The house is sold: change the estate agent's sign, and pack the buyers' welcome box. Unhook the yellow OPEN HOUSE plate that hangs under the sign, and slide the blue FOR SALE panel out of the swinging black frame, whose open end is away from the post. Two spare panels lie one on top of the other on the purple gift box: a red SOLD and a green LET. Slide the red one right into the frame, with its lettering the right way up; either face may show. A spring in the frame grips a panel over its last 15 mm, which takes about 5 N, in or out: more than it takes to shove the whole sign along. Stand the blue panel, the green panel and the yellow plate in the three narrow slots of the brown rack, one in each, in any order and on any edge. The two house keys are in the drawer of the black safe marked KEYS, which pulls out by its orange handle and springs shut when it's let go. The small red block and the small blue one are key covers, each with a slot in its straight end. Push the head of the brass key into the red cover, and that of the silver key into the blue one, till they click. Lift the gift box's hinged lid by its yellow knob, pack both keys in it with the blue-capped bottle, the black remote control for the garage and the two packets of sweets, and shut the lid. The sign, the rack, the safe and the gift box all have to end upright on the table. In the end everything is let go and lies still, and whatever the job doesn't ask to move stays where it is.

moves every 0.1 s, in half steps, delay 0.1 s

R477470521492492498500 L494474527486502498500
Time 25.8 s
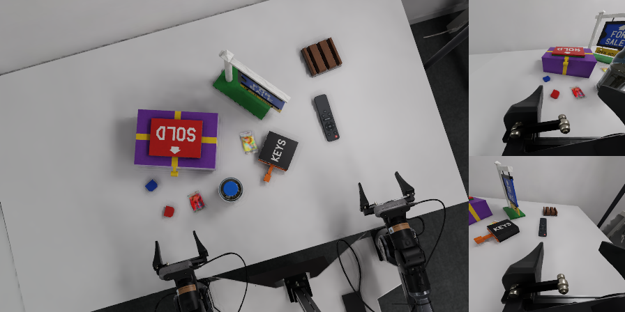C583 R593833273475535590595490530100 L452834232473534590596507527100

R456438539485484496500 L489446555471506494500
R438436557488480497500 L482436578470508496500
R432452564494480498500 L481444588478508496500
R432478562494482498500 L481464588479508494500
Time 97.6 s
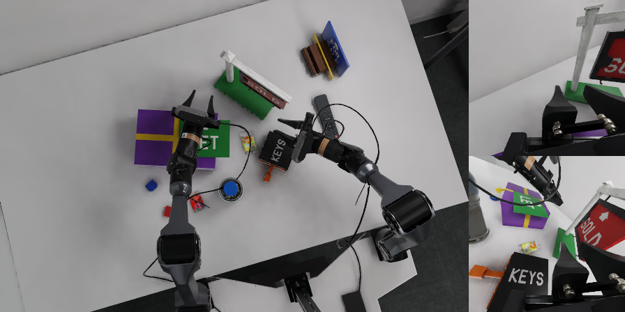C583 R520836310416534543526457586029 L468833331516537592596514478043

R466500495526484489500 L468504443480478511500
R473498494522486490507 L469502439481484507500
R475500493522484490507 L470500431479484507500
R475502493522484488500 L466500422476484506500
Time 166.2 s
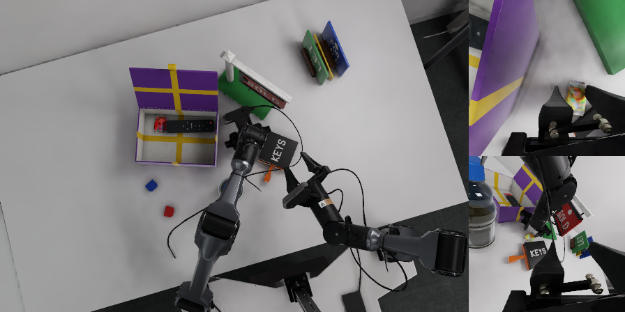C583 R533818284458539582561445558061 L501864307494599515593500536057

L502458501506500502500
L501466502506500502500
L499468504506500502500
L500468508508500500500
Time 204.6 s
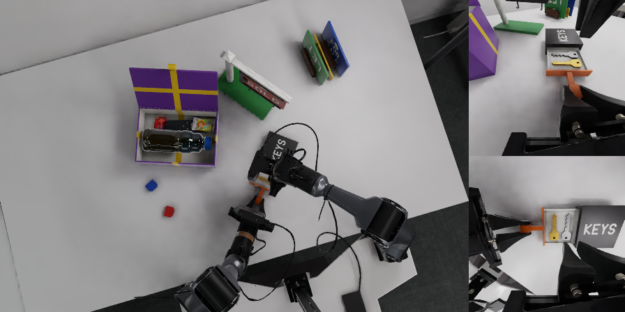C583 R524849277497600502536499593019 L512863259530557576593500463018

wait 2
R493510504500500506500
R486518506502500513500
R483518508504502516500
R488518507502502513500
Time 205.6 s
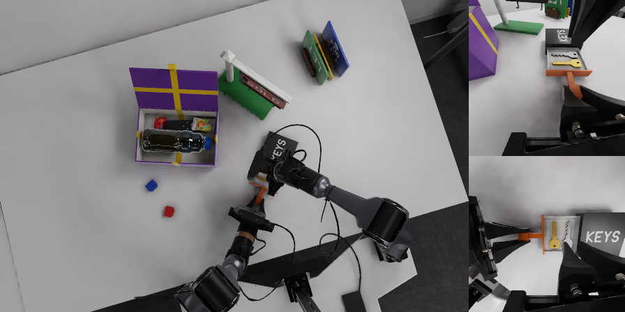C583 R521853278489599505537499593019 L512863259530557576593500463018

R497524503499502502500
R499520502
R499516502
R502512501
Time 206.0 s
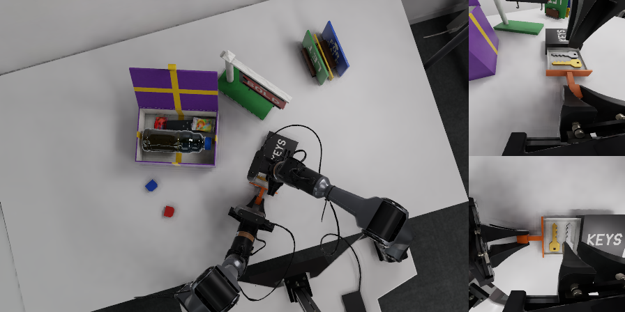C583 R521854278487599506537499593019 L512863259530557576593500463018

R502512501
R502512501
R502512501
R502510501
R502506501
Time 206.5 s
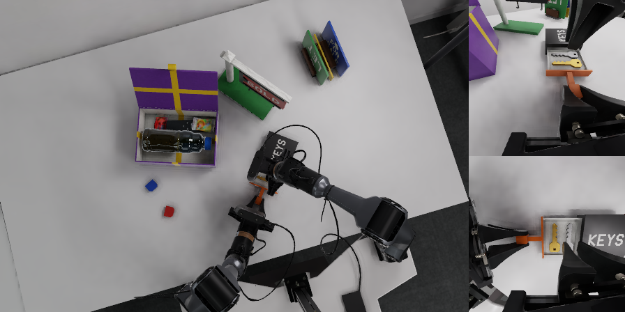C583 R521855278488599506537499593019 L512863259530557576593500463018

hold
hold
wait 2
R481510507
R461518514
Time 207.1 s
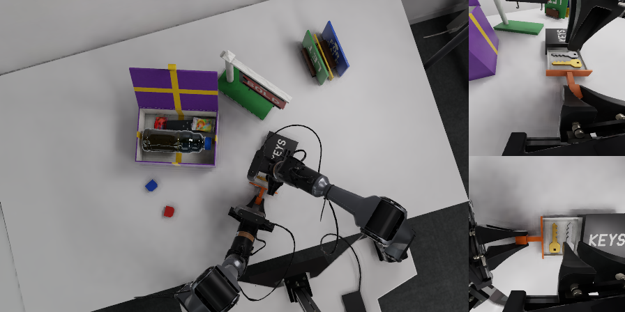C583 R521856279488599505537500593019 L512863259530557576593500463018

R461522514
R469520508499500502500
R480518503
R483516501
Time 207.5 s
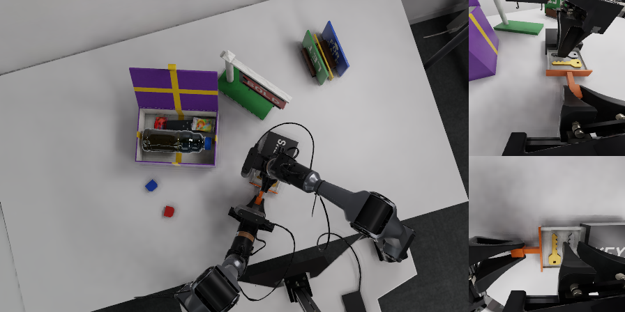C583 R517861281489599504538500593019 L512863259530557576593500463018

R485508500501498504492
R487502501501498504492
R490502499
R492502498
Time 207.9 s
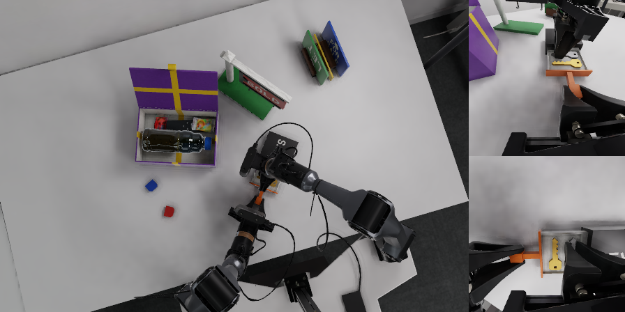C583 R516862281488599504538501592012 L512863259530557576593500463018

R494502498
R495502496
R494500498500498500487
R496502499500498500487
R499502498500500500491
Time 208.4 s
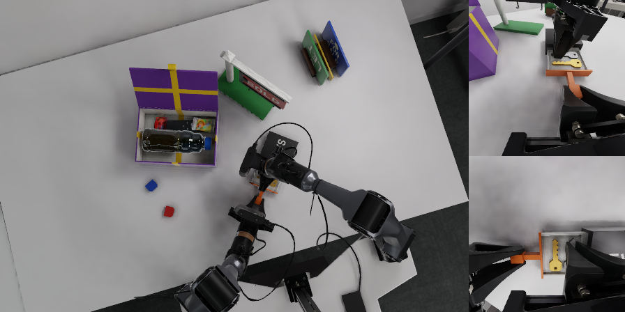C583 R515862281487599504538501592009 L512863259530557576593500463018

R501500498501500498491
R501500498501500498491
R501482498
R502462499
R502446499
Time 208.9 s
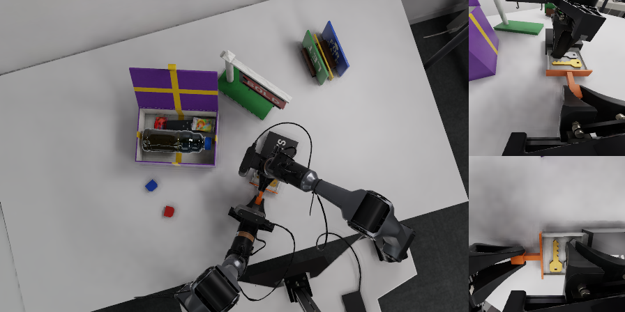C583 R514862281487599504538501593009 L512863259530557576593501463018

R504434499
R502442501
R501456502
R503470503
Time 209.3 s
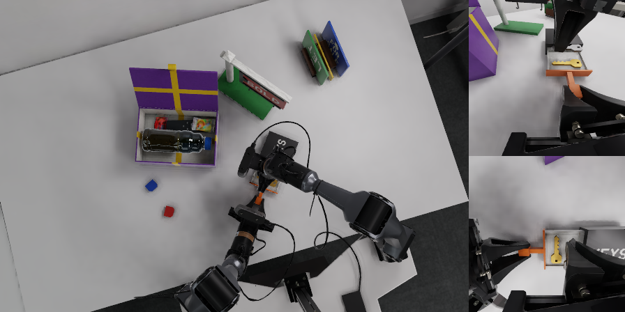C583 R515856280489599503537502593009 L512863259530557576593501463018

R501476504
R501476504
R501480504
R501488502
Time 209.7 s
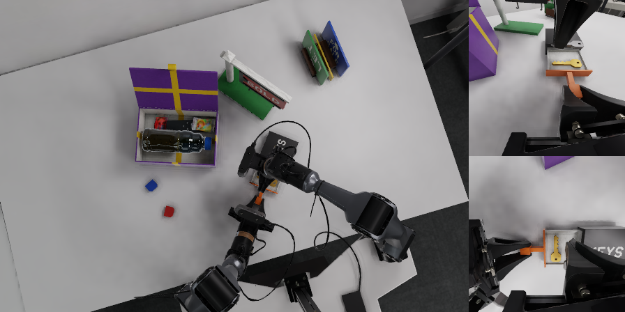C583 R514854280488599504538501593009 L512863259530557576593501463018

R501494502
hold
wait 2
R510500524
R517500542
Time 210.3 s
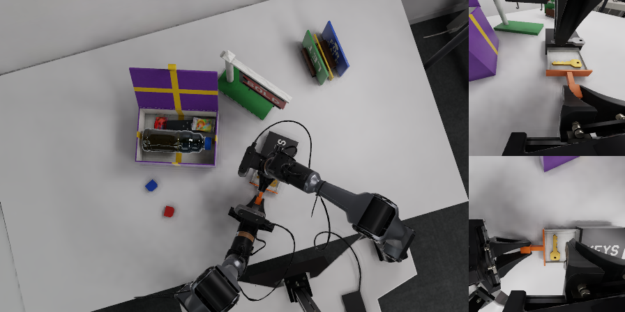C583 R515853281487599504538501592009 L512863259530557576593501463018

R520500547
R517508542
R516516532
R514520525
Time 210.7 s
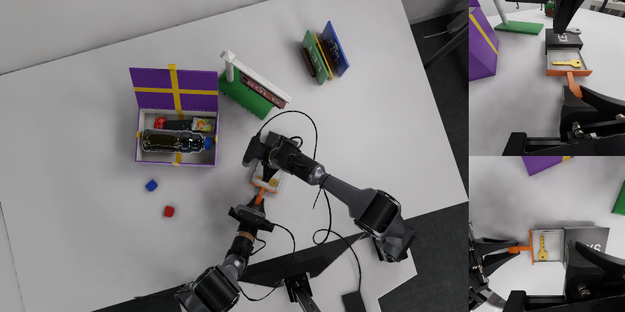C583 R518852289487599506538499592009 L512863259530557576593501463018

R511522520
R506520516
R504522509
R501526504
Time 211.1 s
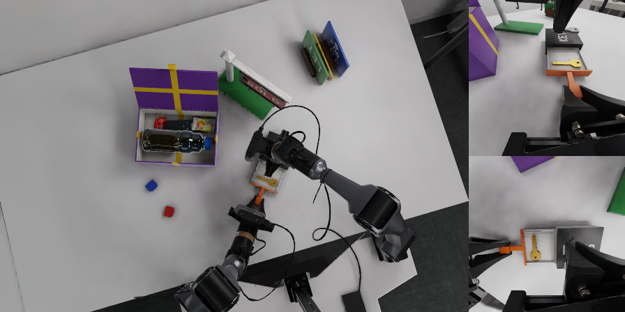C583 R519853292488599506538500592009 L512863259530557576593500463018

R499530502
R499530502
R500526500
R502524499
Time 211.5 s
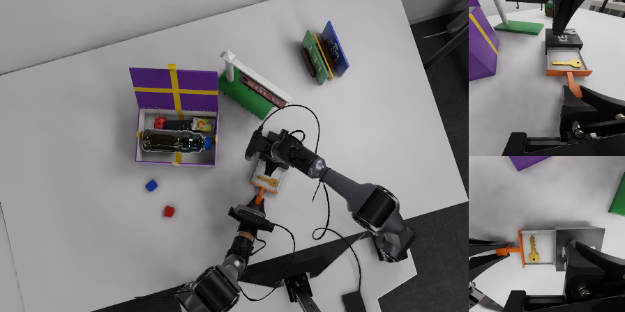C583 R519855292488599506538500593009 L512863259530557576593500463018

R502520499
R502520499
R502520499
R502520499
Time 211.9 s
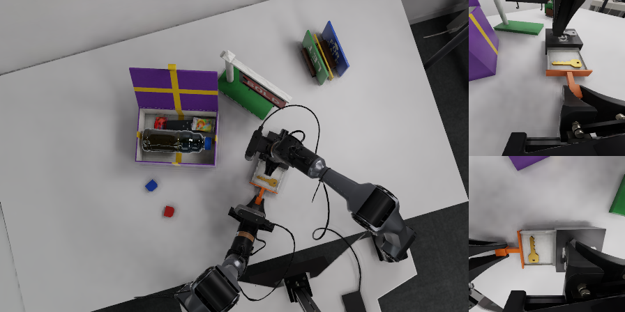C583 R519856292488599505538500593009 L512863259530557576593500463018

R502516499
R501508498
hold
hold
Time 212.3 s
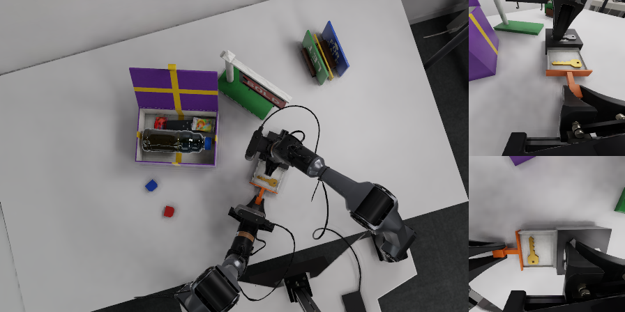C583 R519857292488599504538501592009 L512863259530557576593500463018

hold
R500500500502500501514
R500500500502500501510
R500500500500500500506
hold
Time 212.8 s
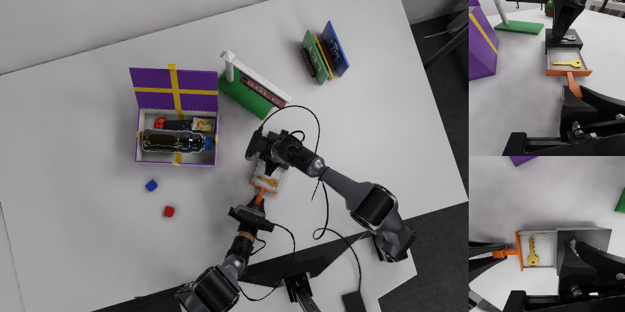C583 R519858292488599504538501592019 L512863259530557576593500463018

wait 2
R502478484502500501500
R503454468
R500462442503498505500
R495474430502498507500
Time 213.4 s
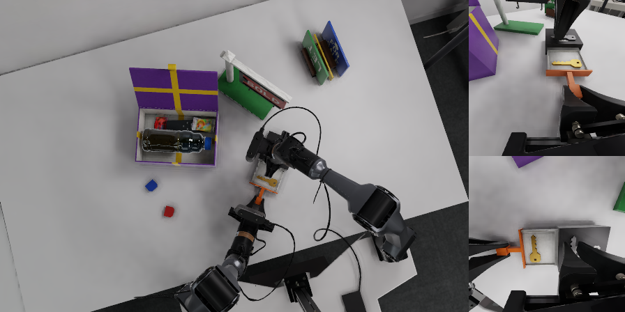C583 R520854289486599505538501592019 L512863259530557576593500463018

R497494430503498505500
R493498446504500507500
R492494469505500505500
R493498479505500505500
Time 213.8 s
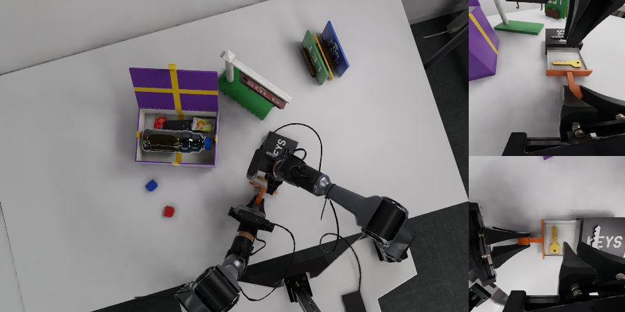C583 R520854278485599504537501593019 L512863259530557576593500463018

R493502481503500505500
R493506481
R494504484
R494502484503500505500
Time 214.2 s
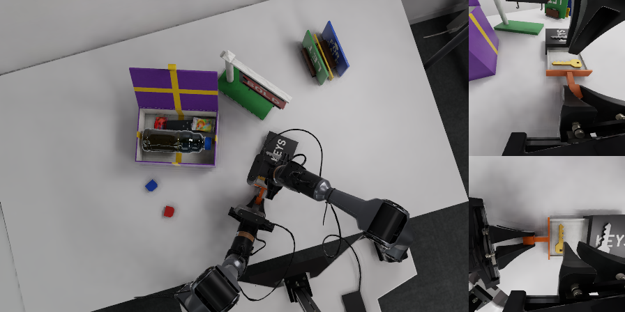C583 R519856275484599505537502593019 L512863259530557576593500463018

R494500486505500505500
R494500486505500505500
R493500488503500505500
R494496492
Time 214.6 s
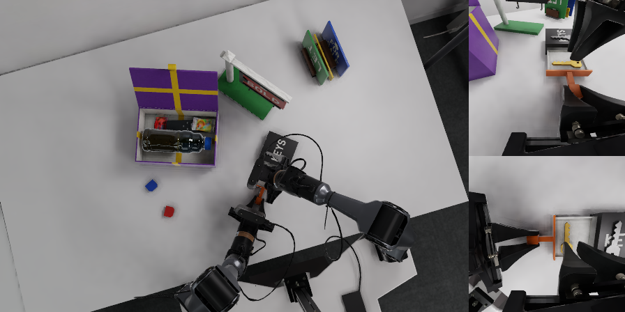C583 R519858272483598505537501593019 L512863259530557576593500463018

R495494496
R496492499
R496492501
R496490501
R494490500
R496492499
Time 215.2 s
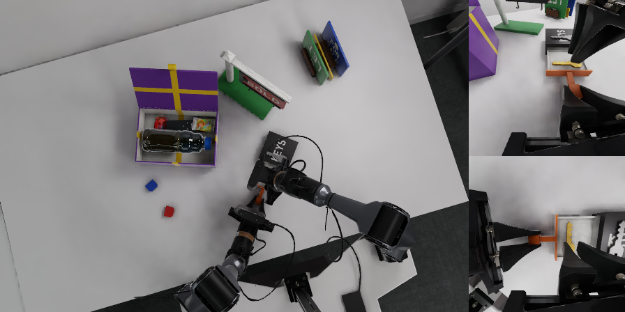C583 R519858272482598506537501593019 L512863259530557576593500463018

R496496499
hold
hold
hold
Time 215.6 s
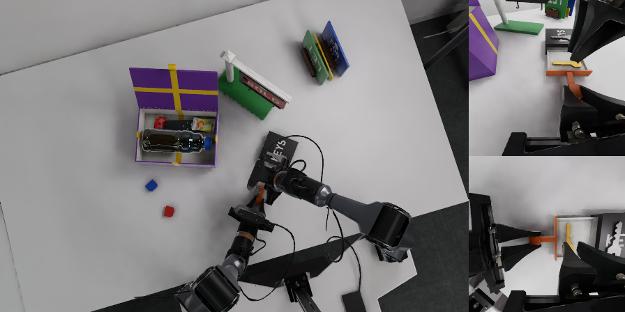C583 R519857272481598506538501593019 L512863259530557576593500463018

R481504509502498499500
R462508516
R460516516
R474528509
R491532504
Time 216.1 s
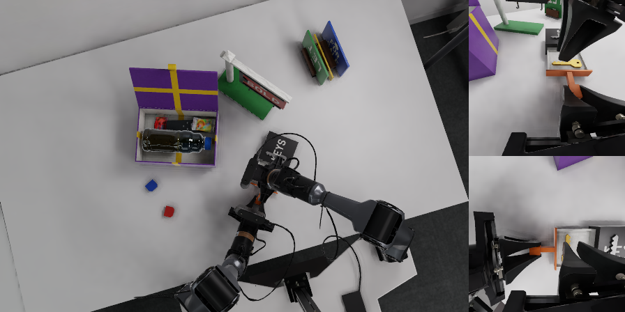C583 R513858274480598508537500593019 L512863259530557576593500463018

R495532503
R495522503501500498493
R495514503500500500493
R498510501
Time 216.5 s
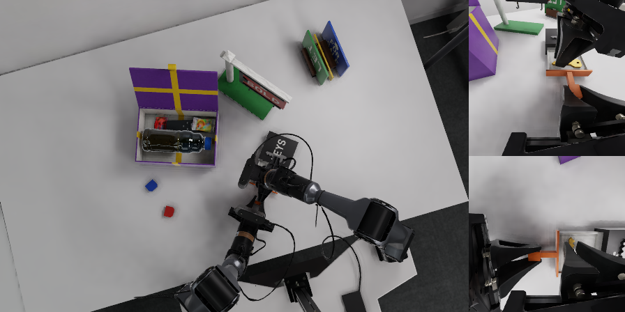C583 R512861274481598508537500593013 L512863259530557576593500463018

R499510502
R500510500
R500510500
R500508500499500498487
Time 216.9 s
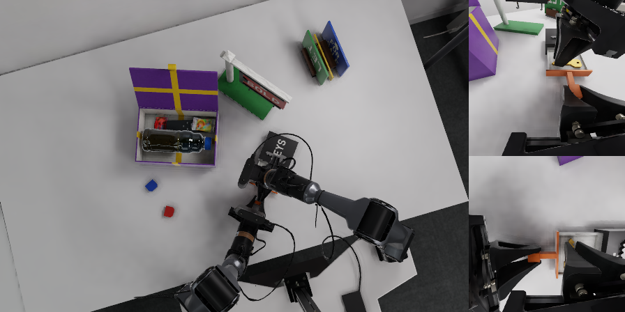C583 R512861274481598508537500593013 L512863259530557576593500463018

R498504499498500499487
R498502499500500500491
R500502500500500500491
R500502500500500500491
R501486498
R500468500
R501454498
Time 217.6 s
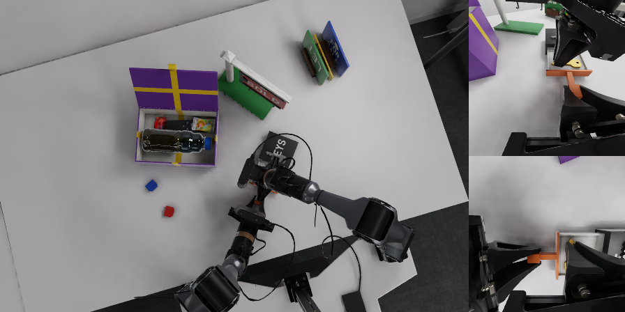C583 R512861274481598507537500593009 L512863259530557576593500463018

R502442499
R502450501
R502464501
R502478499
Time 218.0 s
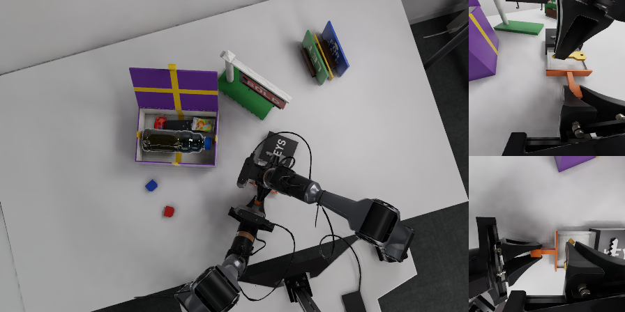C583 R512856274482598507537500593009 L512863259530557576593500463018

R502482499
R502482501
R502484501
R500486500
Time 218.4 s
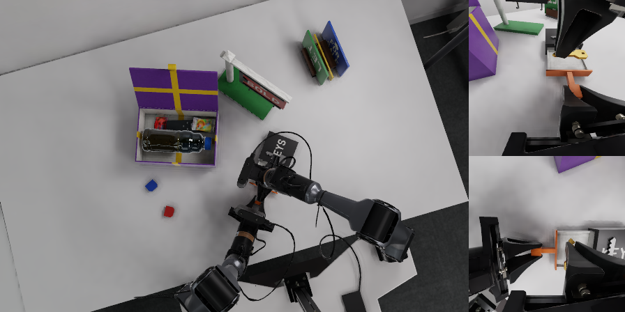C583 R512855274482598507536500593009 L512863259530557576593500463018

R500492500
R500496500
hold
hold
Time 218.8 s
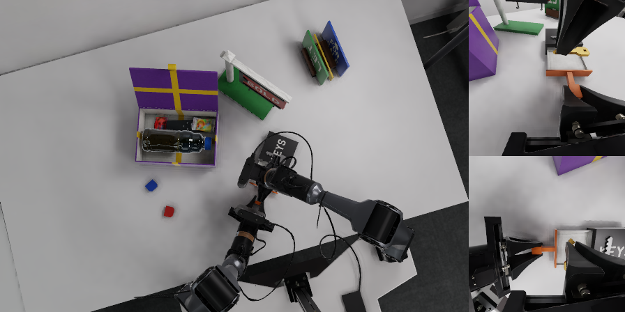C583 R512854274481598507536500593009 L512863259530557576593500463018

hold
R509492526 L509498526
R519482549 L521498552
R518486545 L520498545
R519486543 L520498547
R518486538 L520498545
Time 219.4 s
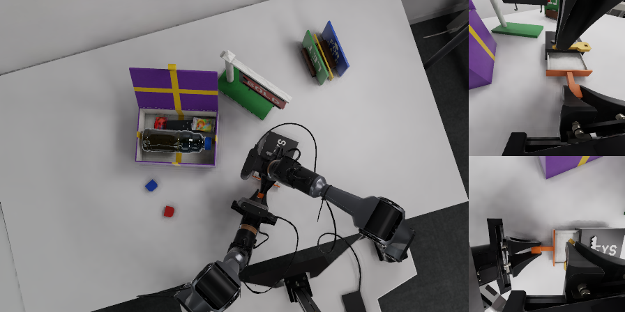C583 R514852280481598508537500593009 L514863265530557576593501463018

R518486540 L521498550
R513492529 L515500535
R512494524 L511500526
R510496522 L510500522
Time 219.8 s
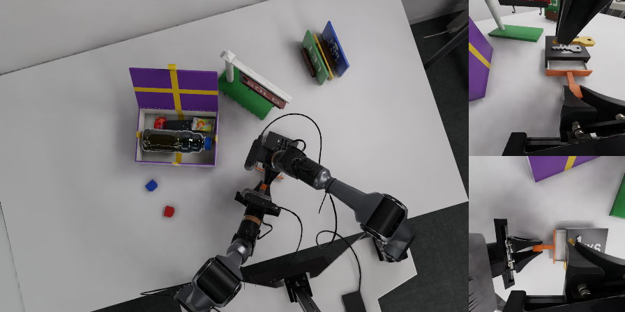C583 R517849287481598508537500593009 L517863271530557576593501463018

R510498522 L509498521
R509500519 L509500519
R508502517 L508500517
R508502517 L508500517
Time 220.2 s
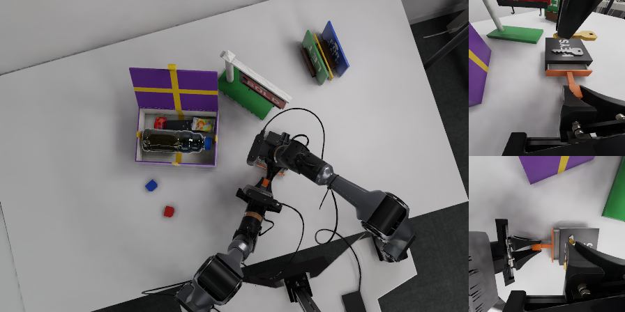C583 R518847290480598508537500593009 L517863274529557576593501463018

R508504517 L508498517
R508506515 L508498517
R506510508 L507500512
R505514504 L506500508
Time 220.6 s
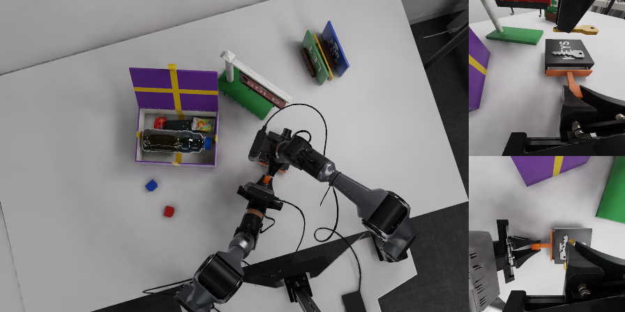C583 R519845292480598509537499593009 L518863275529557576593501463018

R502514501 L505500505
R502514501 L505500505
R502514501 L503500505
R502514501 L503500505
R502512501 L503500505
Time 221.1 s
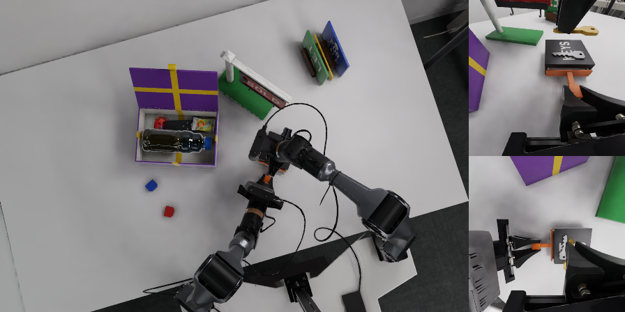C583 R519846292480598508537500593009 L518863276530557576593501463018

R502506501
hold
hold
hold
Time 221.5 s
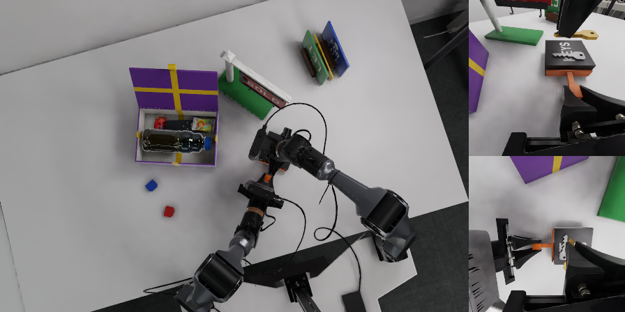C583 R519847292481598507537500593009 L519863276530558576593500463018

L500500500501500498519
L500500500500500500519
L500498500501500498512
L502494501
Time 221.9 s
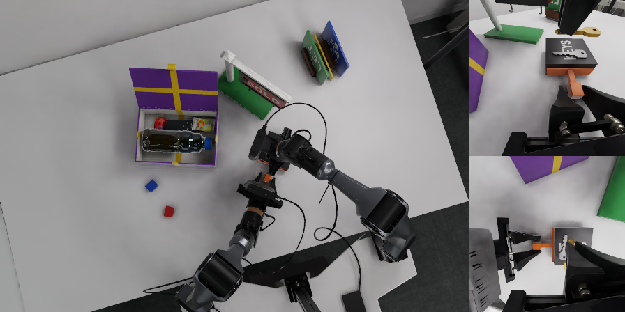C583 R519847292481598507537500593009 L518864276529559576593501463035

L502494501
L502494501
L489474472
L478454446500498494500
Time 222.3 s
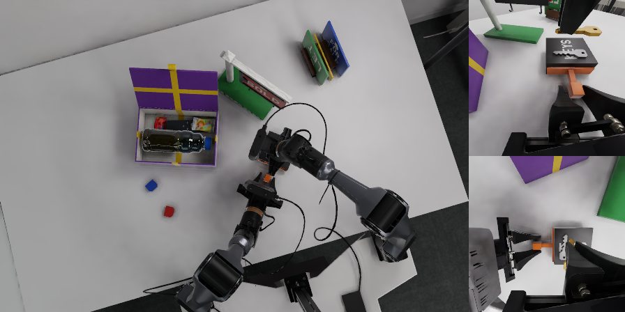C583 R519847292481598507537500593009 L517864275530559575593501463035

L468450445492492483500
L462458458483486472500
L458472473476480466500
L456478479474480466500
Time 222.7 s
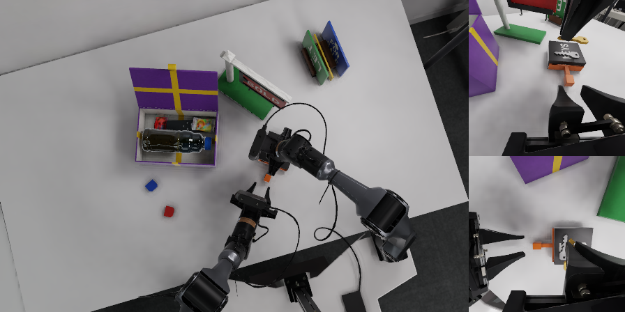C583 R519847292481598507537500593009 L512856268532560574594487469035

L452480480474478468500
L448480479473476470500
L442482477474470474500
L436484478475468478500
